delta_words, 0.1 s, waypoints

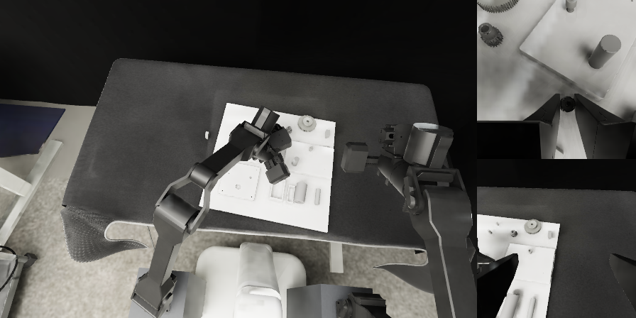R 326 588 310, 5 66 75, 100 -1 -6, 86. L 135 819 396, 53 83 19, 35 0 -94, 11. Camera 854, 1 90 43, 100 -2 0

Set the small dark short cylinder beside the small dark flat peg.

R up 1 tipaway 0 open 1 L left 13 up 13 away 2 tipaway 1 close 6
